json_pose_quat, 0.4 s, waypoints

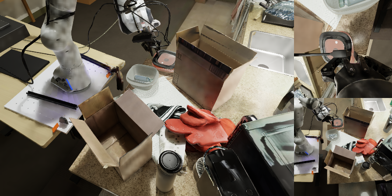R 307 404 72, 37 -2 -93, -93 2 -37, 40. Camera 652 -551 845, -25 59 -77, 92 39 0
{"arm": {"position": [0.307, 0.404, 0.072], "rotation": [0.128, -0.688, 0.701, -0.138], "gripper": 0.040}}

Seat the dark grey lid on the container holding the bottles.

{"arm": {"position": [0.311, 0.409, 0.066], "rotation": [0.131, -0.687, 0.702, -0.136]}}
